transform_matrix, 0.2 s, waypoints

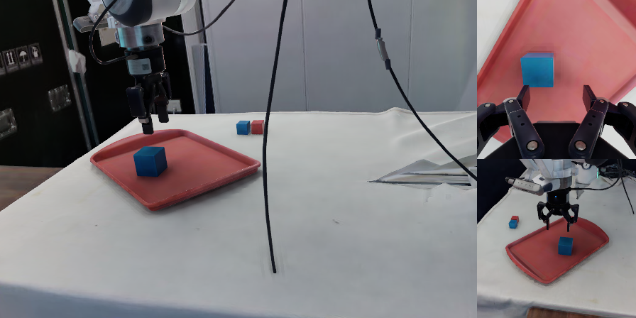R 689 -75 98, 0 0 -100, -2 -100 0, 72. Camera 245 758 382, 29 -88 -38, -96 -27 -10
matrix: 1.000 -0.020 0.000 0.689 -0.020 -1.000 -0.002 -0.075 0.000 0.002 -1.000 0.098; gripper: 0.072

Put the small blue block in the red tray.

matrix: 1.000 -0.018 -0.002 0.657 -0.018 -1.000 -0.004 -0.131 -0.002 0.004 -1.000 0.099
